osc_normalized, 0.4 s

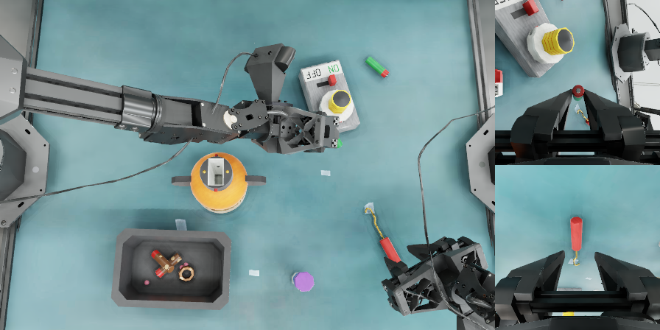R -159 -235 57, 28 19 -94, -44 90 5, 40. L 40 -106 112, 13 -79 -59, -24 -61 76, 13. Camera -151 35 781, 20 -2 -98, 0 -100 2

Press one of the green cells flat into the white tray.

[0.000, 0.000, 0.000, 0.000, 0.000, 0.000, -0.20, -0.065, 0.082, -0.016, 0.023, 0.365, 0.010, 1.00]
